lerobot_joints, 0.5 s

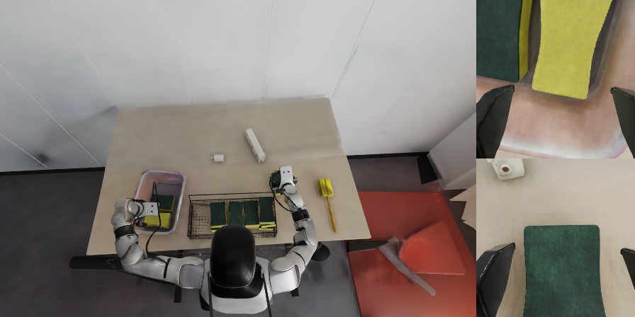R joints -49 -41 26 27 54 37 -7, 445 -179 47, 77 15 -62, 18 -98 -1, 79. L joints -33 92 -28 34 -9 -24 -80, 231 383 93, 14 -11 -98, -99 -7 -13, 70. Camera -82 -21 1110, 50 3 -86, 3 -100 -2
{"right_j1.pos": -49.4, "right_j2.pos": -40.6, "right_j3.pos": 25.8, "right_j4.pos": 26.5, "right_j5.pos": 54.3, "right_j6.pos": 37.4, "right_j7.pos": -7.4, "right_grip.pos": 98, "left_j1.pos": -32.8, "left_j2.pos": 91.8, "left_j3.pos": -28.2, "left_j4.pos": 33.9, "left_j5.pos": -8.9, "left_j6.pos": -24.3, "left_j7.pos": -79.6, "left_grip.pos": 87}

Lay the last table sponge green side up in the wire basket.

{"right_j1.pos": -51.6, "right_j2.pos": -36.8, "right_j3.pos": 28.2, "right_j4.pos": 35.6, "right_j5.pos": 50.8, "right_j6.pos": 32.8, "right_j7.pos": -3.6, "right_grip.pos": 100, "left_j1.pos": -32.8, "left_j2.pos": 91.8, "left_j3.pos": -28.2, "left_j4.pos": 33.9, "left_j5.pos": -8.9, "left_j6.pos": -24.3, "left_j7.pos": -79.6, "left_grip.pos": 86}
